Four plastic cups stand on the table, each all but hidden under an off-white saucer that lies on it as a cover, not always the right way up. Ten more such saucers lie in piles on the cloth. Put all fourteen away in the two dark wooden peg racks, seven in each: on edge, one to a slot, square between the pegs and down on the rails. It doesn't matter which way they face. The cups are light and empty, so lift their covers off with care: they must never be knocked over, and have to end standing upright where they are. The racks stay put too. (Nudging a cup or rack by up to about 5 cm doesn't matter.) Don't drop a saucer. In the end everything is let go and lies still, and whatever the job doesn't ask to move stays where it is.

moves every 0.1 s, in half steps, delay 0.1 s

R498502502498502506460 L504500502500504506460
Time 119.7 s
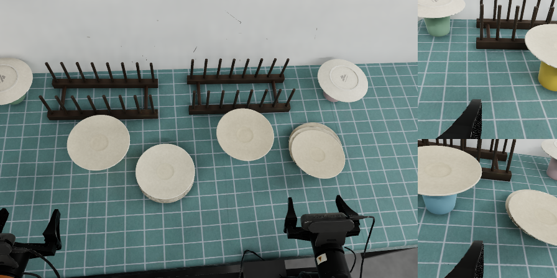C565 R572688300504540592599484502100 L420688293503534594600496498100

R498504506497504512460 L506502506499508512460
R494504510495506522460 L510502510499514524460
R493502514495508530466 L513500515499518530466
R491502518494512536480 L517498519500522536479
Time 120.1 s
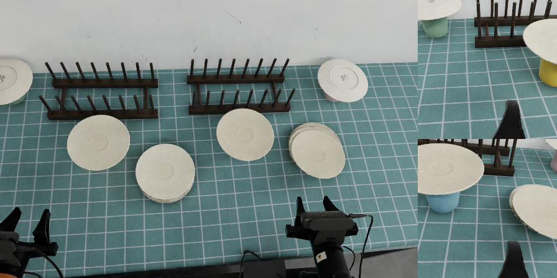C565 R571690301503543590600491501046 L420689293504536593600503494046

R489500522494512540493 L519496521500524540493
R487496525494514542500 L519496521502526542500
R485494527494514544500 L521498521502526542500
R483496527496514542500 L521496523502526542500
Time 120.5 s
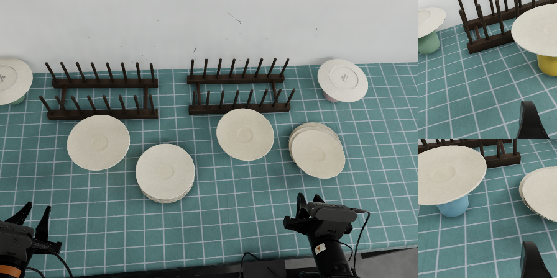C565 R569692303499550587599514492033 L424690296509540591594526479032

R481496527496514542500 L521496523502526540500
R481498527494514542500 L521494523504526540500
R479498529494516542500 L523492525504528540500
R479498531494516542500 L523494527504528540500
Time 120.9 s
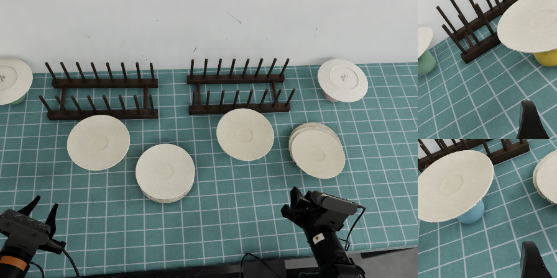C565 R566694306494554584593533485033 L426692299512543589584544467032

R479500531494518542500 L523494527504528540500
R477500531494518542500 L523496527506528540500
R477500531494518540500 L523498527506528540500
R477498533496518540500 L525498529506528540500
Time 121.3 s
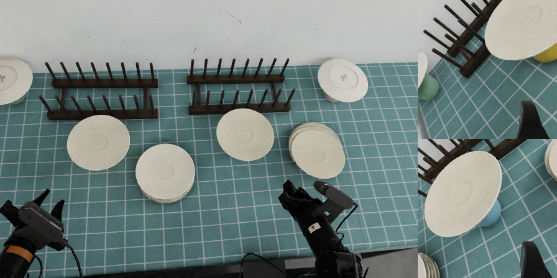C565 R561696310489557581579555473033 L429693303516548586562563454032

R474496535496518542500 L525500531506528538500
R472498535496516542500 L525498531506526538500
R471500533496516542500 L523496531508526538500
R469504533494514540500 L521498533508524538500
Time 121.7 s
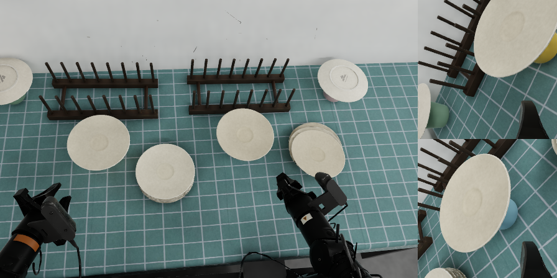C565 R558697314486558580563567462033 L433695306519551584541574446032

R465504532494512540500 L521502533508524538500
R463504532494512540500 L520506535506524536500
R465504530496512538500 L517506533506524534500
R473500525499510528500 L513502525507516524500
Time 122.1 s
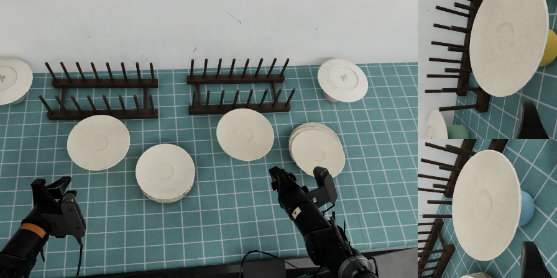C565 R552699319479559578541578452033 L436697311519554582513581443032

R477498521499508522500 L513502523505516520500
R479500519497506520500 L511502521505514518500
R481500519497508520500 L509502520505512516500
R481500517499506518500 L509500518505512516500
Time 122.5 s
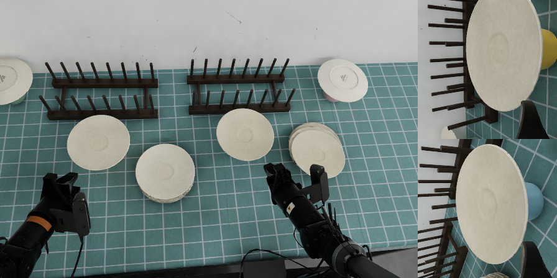C565 R549701321477559577529580447033 L438699313520556581497583444032

R481500515499504516500 L509500518505510514500
R481498515499506516500 L509502518503510514500
R481498515499506516500 L509502518503510512500
R485498513502504510500 L507498514504506506500
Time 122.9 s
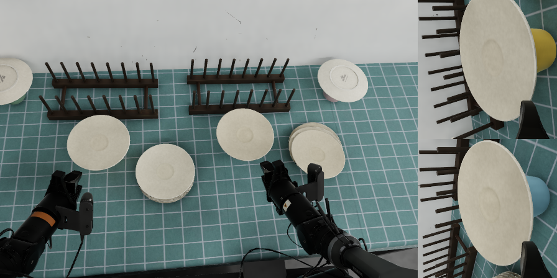C565 R547701322475559577522581445033 L438701315520558579487582444032

R492496510502502506500 L506494510504504502500
R496494508 L504492508
R498494508 L504492508
R496494506 L504494506
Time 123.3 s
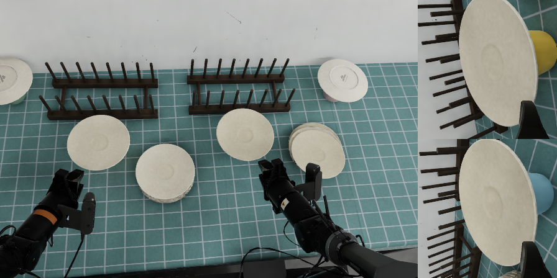C565 R546701323474558577518581444033 L439701316520558579483581444032

R496496506 L502494506
R498498504 L502494506
L500496504
hold
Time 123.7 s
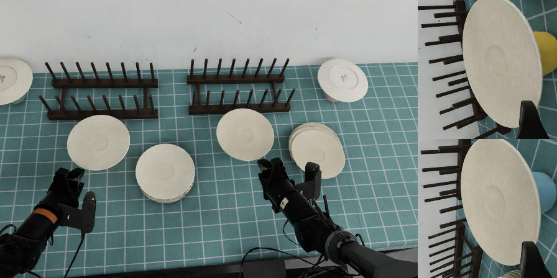C565 R546701323474558577519581445033 L439701316521557580484582445032

hold
hold
hold
R498506502502500502500 L500508502502500500500
R498514506504500502500 L502516504506500498500
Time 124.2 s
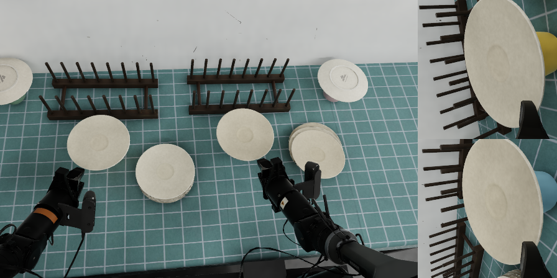C565 R546701324473558577518582445033 L439701317521557580485582445032

R498518508508500502500 L502520506508500498500
R500522504508500502500 L502522504508500498500
R500522506508502502500 L502520508508500498500
R500520508508502502500 L502518510508500498500
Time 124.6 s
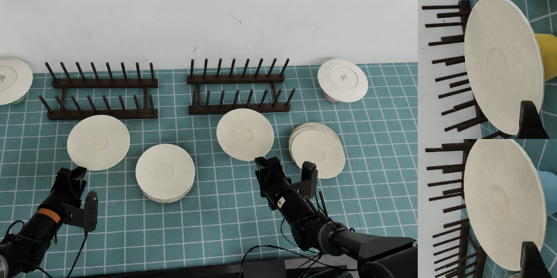C565 R544704326472553580517585449033 L440704319521553582486585449032

R497516520508502500500 L505514522508500500500
R495512530506500500500 L507510530506500500500
R492506536 L508504536
R490500540 L508498538
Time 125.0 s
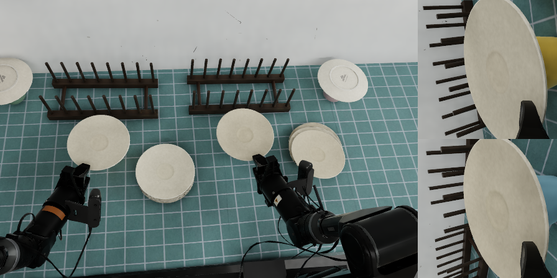C565 R543706331472551581515586452033 L441706323522550584487587452032

R491500534 L508498534
R493502528 L507500530
R497506514 L503502516
R500508504 L500504506
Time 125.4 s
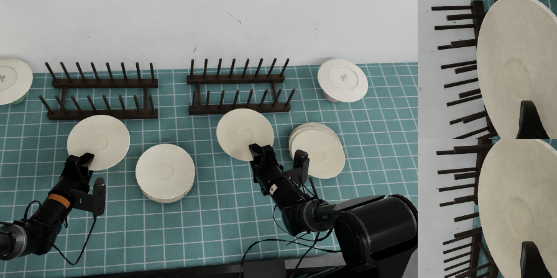C565 R542705336471548583515588454033 L443705328522548585487588454032

R502508498496502496468 L498508498496500502467
R502508496496500496468 L498508496496500502467
R502506496498500498483 L498506496498500502482
R504508494 L496510492496500502495
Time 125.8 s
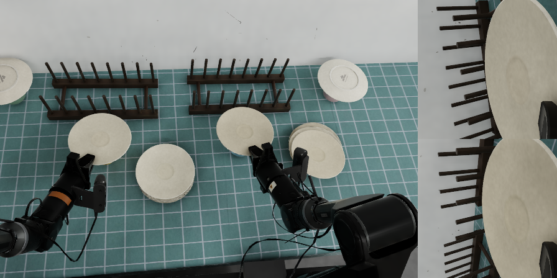C565 R541705337471548583514588454005 L443704330522546586487589455005

R504502490500500498500 L496508490498500502500
R502494490502500500500 L496502490502500502500
R502482492508500502496 L496492490506500500496
R502470494514500503496 L496484492512500499496
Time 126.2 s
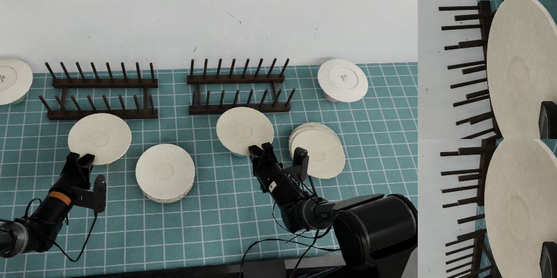C565 R542704337471547583515588455005 L443704330522546586487589456005

R502460496520500505497 L498474496516498497496
R502446500524500507497 L500464500520498495496
R500448506524502507497 L500460506522498495496
R498452510520500507497 L502454508526500493496
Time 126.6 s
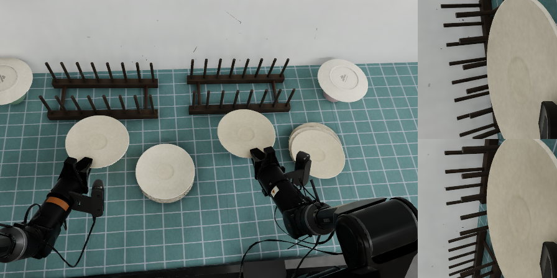C565 R542703335471544585514590458005 L442703327522543588488590458005

R497460512518500505497 L504450510526502493496
R498464510516500505497 L505452512526502493496
R496466510514500505497 L505458512520500495496
R496466510514500505497 L506462510518500495496
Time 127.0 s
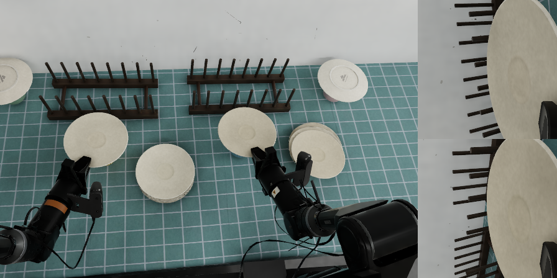C565 R542701335471542586513591460005 L442701327522538590489593464005

R498472510512500505497 L504466510514500497496
R498480508508500502497 L504466510514500497496
R498488504 L504468510514500497496
R498496502 L504468510514500497496
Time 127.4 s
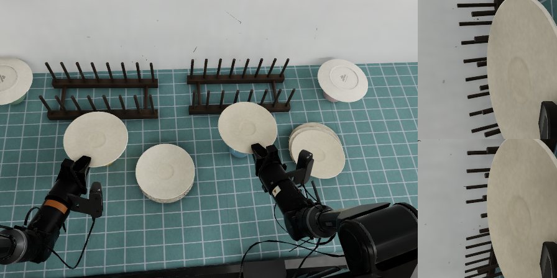C565 R542698336470538588512593464005 L442701327522537590489593464005

L504468510514500497496
L504476508510500496496
L504484504506500498496
L502492504
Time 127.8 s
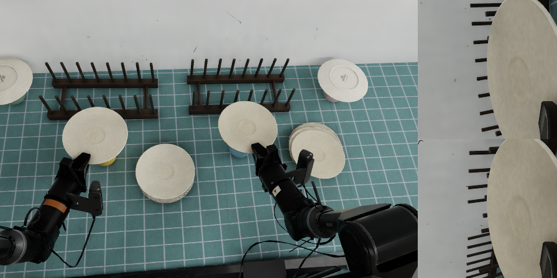C565 R542698336470537588512593465005 L442698328523533592491594469005

L502496502
hold
hold
hold
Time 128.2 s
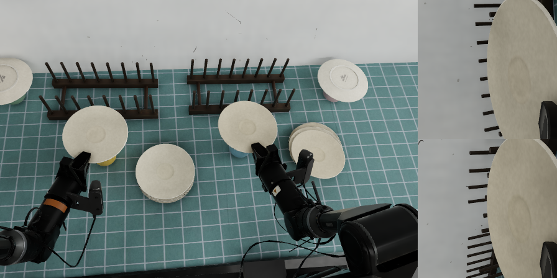C565 R542698336470537588512593465004 L442697329523532592491595470005

R496496508500496494497 L500496510498496494496
R491492516499494488497 L499492518495492488496
R485486523495488480497 L499486528489486475496
R481482527493484474497 L499484534485480469496
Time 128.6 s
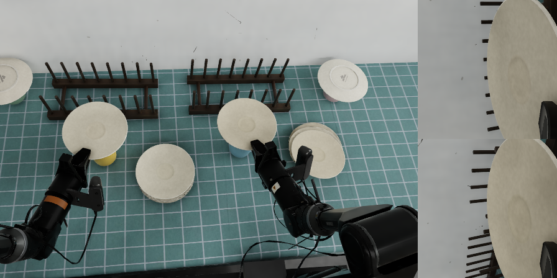C565 R541696339470538587517592466004 L442694332521530593497595470005

R479478529491480470497 L498482540482478463496
R483476531492480466497 L496482542480476461496
R485474531492480464497 L496480542478476459496
R485472529492480462497 L496480540478478459496
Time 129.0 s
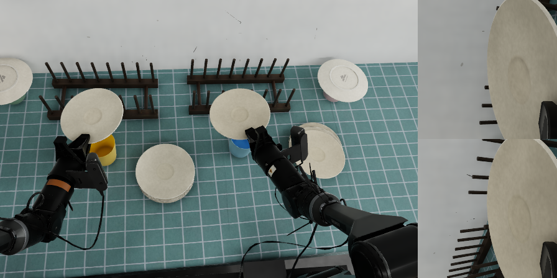C565 R537691345467546582536587466004 L442689339515533593520591464005

R487470527492480460497 L496480538478478459496
R487468525492482460497 L496478536478478459496
R485468523492482460497 L494476536480478457496
R483468521492484460497 L492476536480478457496
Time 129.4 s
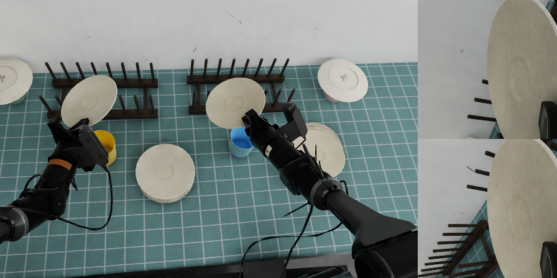C565 R535686351470555577556576467004 L442684347512539591544580460005

R485466521492484458497 L492476536480480457496
R485468519492486458497 L490476536480480457496
R485474517492488456497 L489478534480480457496
R485478517492490456497 L489480534478482457496
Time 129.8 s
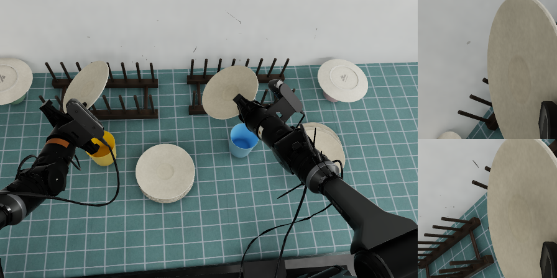C565 R531679355474562574572564472004 L441679353511543590564566461005

R487478517492492458497 L489484534478484455496
R489478518492492458497 L489488534478484455496
R489476514494492456497 L489490532478486455496
R489476514494494454497 L489492532478486455496
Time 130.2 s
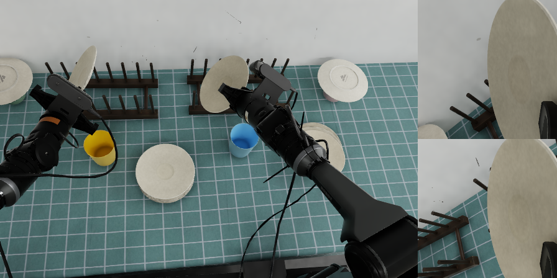C565 R527673359484569571587544477004 L438673360513548587583543464005

R489476512496494454497 L489492532480486453496
R489474512496496452497 L489492532480488453496
R492474510496496452497 L489492532480490453496
R494476508498498456497 L489494530482492455496
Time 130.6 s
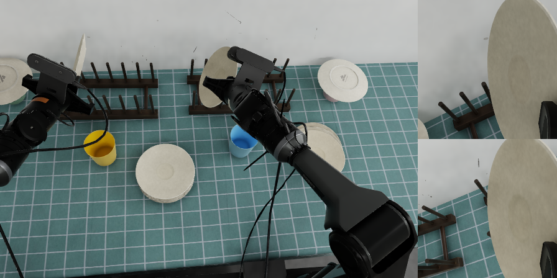C565 R522668362497572570596523481004 L435670366517551585594518470005

R504484504498500466497 L495500518485496467496
R506486504499502470497 L497502514487498471496
R508488502499502472497 L497502512489498473496
R508486502499502474497 L497500512489498475496
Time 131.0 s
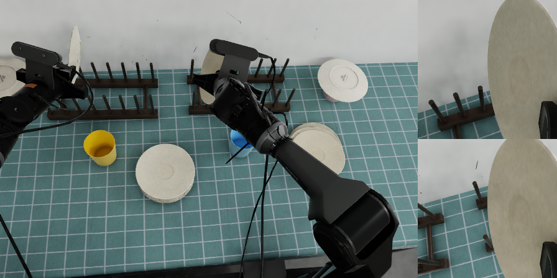C565 R519666363505572570598508484004 L433669370521551583597501474005

R508486502499502476497 L500500510491498476496
R512490501499504482497 L504504504491502484496
R512492499501504482497 L504504504491502484496
R512490501501504480497 L502504506491502482496
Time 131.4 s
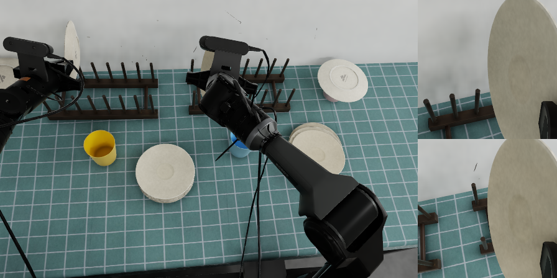C565 R518664363509571570599501486004 L432668372524551583597492477005

R510488500501504478497 L500502508491502480496
R512490501501504482497 L502504504493502486496
R516494499501506486497 L506506498494504490496
R520496499498506490497 L508508494494504494496
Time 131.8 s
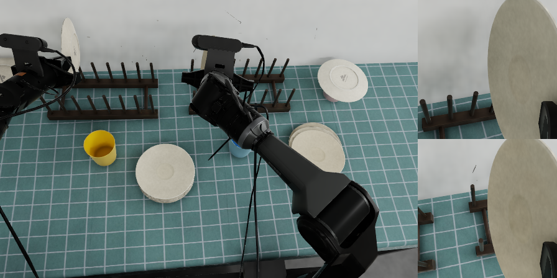C565 R517663364512570570599496487004 L431667374526550583597485479005

R520496497498506492497 L508508494494504496496
R520496497500506492497 L508508494494506496496
R518498497500508492497 L508508494494506496496
R516498499500506494497 L506508494496504498496
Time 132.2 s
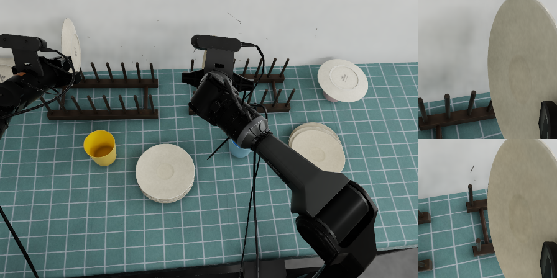C565 R518663364515570570599493486004 L431668373527551582596483479005

R510498498 L504504498
R504498500
hold
hold
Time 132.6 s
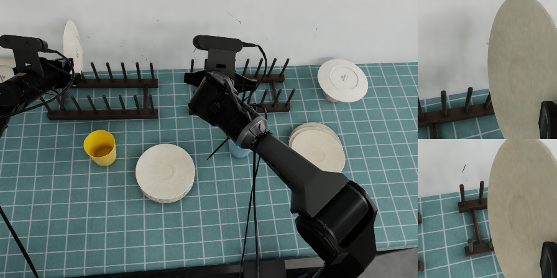C565 R519662364517570569598491485004 L432668373528552581596482478004

hold
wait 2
R498516508498500500497
R493532516496498502497 L500500500
R489546526 L500516500498498500496
